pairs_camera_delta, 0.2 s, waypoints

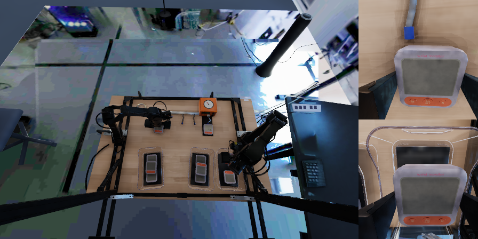R 332 249 843, 0 40 92, 100 3 -1, 70. L -157 64 1055, -3 41 91, 100 8 0, 70. Camera 1013, 1 -41 -91

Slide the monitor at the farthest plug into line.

R: position x=+0 y=+0 z=+0 rotation rx=+0.1 ry=+0.1 rz=+0.0 grip=-14 | L: position x=-2 y=-1 z=-4 rotation rx=+0.1 ry=+0.0 rz=+0.2 grip=-14
